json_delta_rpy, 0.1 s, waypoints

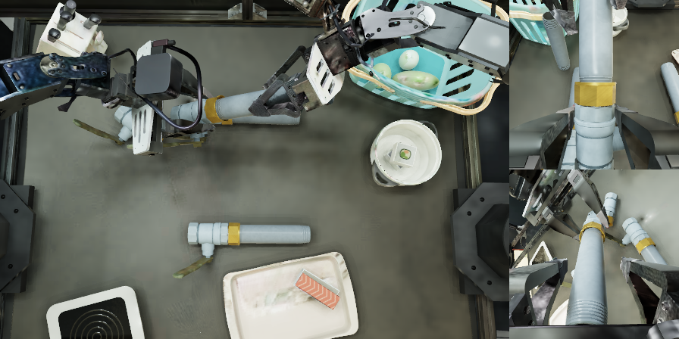R 198 -26 204, -16 79 -60, 70 -34 -63, 58. L 192 58 149, -1 -81 -59, -100 0 1, 37. Camera 15 -5 734, 15 -2 -99, 1 -100 2

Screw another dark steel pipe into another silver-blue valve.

{"right": {"position": {"x": -6.3, "y": -1.1, "z": -3.1}, "rotation": {"roll": 8.7, "pitch": -4.7, "yaw": -8.6}, "grip": 0.91}, "left": {"position": {"x": 0.5, "y": -0.8, "z": 0.1}, "rotation": {"roll": 0.6, "pitch": 0.0, "yaw": -0.4}, "grip": 0.00}}
